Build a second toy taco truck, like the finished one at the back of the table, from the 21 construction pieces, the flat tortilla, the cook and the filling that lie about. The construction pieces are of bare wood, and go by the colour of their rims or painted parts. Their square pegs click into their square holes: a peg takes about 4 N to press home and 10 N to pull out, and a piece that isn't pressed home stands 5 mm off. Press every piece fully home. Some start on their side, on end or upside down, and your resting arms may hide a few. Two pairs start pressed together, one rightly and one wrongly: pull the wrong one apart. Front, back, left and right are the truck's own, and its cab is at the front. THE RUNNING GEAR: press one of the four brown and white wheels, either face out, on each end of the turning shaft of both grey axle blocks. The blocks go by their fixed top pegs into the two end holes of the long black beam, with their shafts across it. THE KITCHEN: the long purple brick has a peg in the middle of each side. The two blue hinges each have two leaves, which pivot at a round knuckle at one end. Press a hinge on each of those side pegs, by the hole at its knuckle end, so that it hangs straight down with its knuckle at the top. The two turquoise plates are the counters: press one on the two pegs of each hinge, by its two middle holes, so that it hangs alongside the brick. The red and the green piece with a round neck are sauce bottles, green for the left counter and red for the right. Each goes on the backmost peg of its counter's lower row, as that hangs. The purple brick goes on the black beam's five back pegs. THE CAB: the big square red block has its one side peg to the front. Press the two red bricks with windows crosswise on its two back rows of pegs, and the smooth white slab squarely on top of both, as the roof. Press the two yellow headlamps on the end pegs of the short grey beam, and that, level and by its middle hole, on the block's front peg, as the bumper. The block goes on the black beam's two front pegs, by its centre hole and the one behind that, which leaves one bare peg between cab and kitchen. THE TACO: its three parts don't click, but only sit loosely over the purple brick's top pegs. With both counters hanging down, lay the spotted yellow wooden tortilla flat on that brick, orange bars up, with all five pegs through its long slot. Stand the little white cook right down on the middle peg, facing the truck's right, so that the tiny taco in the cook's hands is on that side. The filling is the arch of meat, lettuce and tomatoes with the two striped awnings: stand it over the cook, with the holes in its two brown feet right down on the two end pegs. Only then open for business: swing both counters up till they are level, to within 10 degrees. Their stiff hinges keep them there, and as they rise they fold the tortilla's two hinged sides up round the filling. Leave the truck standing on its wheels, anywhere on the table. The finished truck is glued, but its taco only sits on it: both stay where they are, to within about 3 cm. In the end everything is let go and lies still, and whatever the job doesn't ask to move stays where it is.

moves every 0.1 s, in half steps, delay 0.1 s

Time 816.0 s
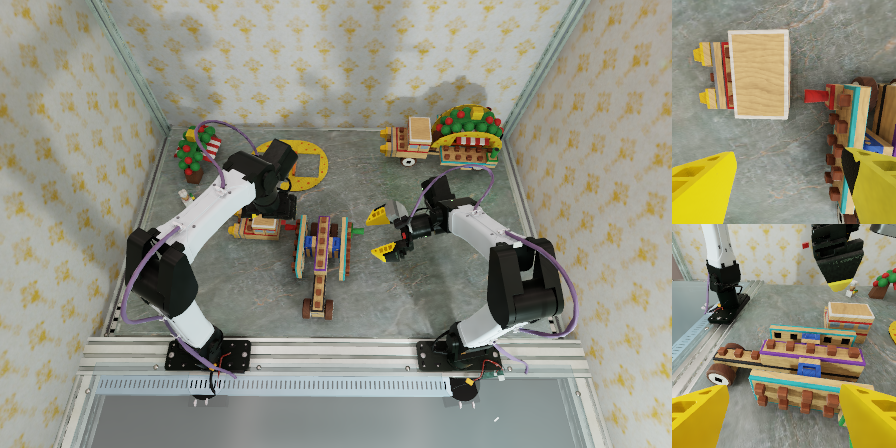C561 R522696351404526489489502599074 L461700370497597523600503499071

L470540543501512491500
L484552535500512494500
L496556526500510494500
L500544526501508491500
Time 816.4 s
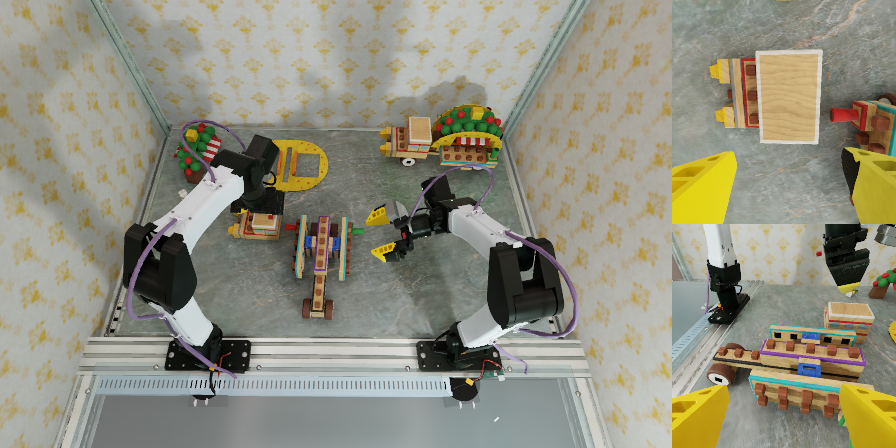C561 R522696351404526489489502599074 L454705375498597522600503497071

L499534524502506490500
L499526522502506490500
L503526516501506491500
L505526513499506492500
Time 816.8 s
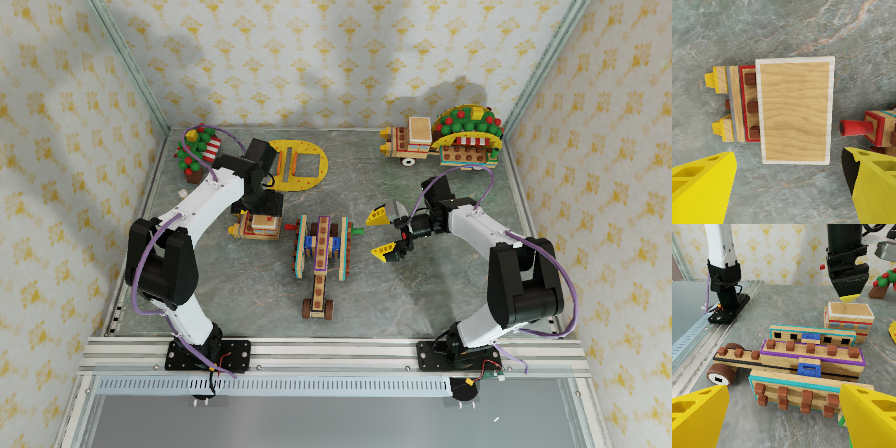C561 R522696351404526489489502599074 L453710378498597523600503496071

L507526512499504492500
L507526510499504492500
L506526508499504492500
L505520507499504492500
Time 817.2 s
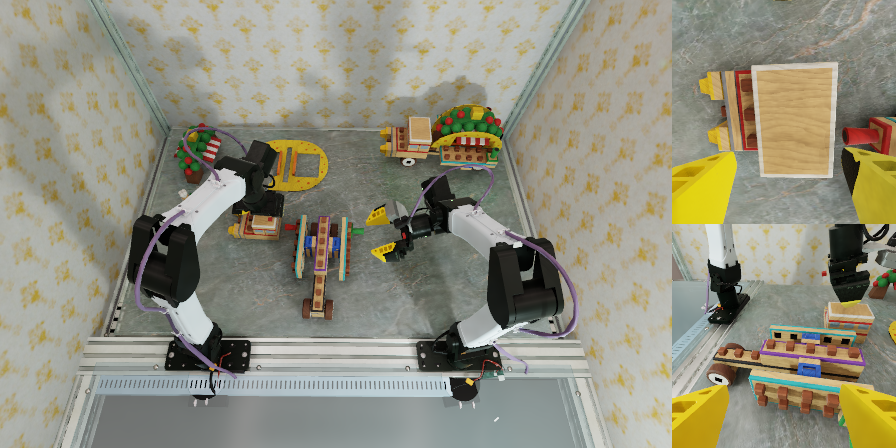C561 R522696351404526489489502599074 L453713379499597523600503495071

L507514506499502492500
L507508506499502492500
L506508504499502492500
L505508502499502492500
